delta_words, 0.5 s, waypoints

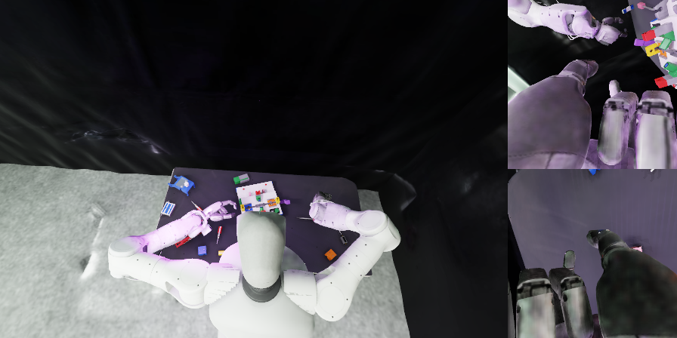R 443 1229 539, 72 67 15, 26 -6 -96, 29, tips -40 -76 199, -36 -111 197, -18 -75 99, 1 -78 91, 19 -87 80. L -70 1128 457, 98 16 -14, 8 32 94, 29, tips -44 77 197, -42 114 197, -17 75 101, 3 76 93, 21 82 84. Camera 1324, 2 85 53, 100 -2 0

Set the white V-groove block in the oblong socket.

R right 111 down 31 near 38 tipaway 5 cw 11 tipright 12 open 2t500500500i500500500 L right 0 tipaway 0 open 2t500500500i500499500
